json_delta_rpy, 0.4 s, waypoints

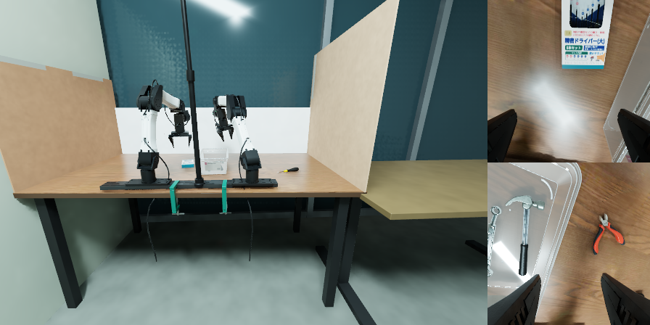R 398 -106 183, 9 -20 -98, 40 -89 22, 56. L 331 180 151, 6 1 -100, 24 -97 0, 91. Camera -893 -193 369, 97 -2 -26, -2 -100 0

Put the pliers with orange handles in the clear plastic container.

{"right": {"position": {"x": 42.6, "y": -88.2, "z": 15.6}, "rotation": {"roll": 4.6, "pitch": -0.1, "yaw": 9.1}, "grip": 0.61}, "left": {"position": {"x": 0.2, "y": 0.0, "z": 0.0}, "grip": 1.00}}
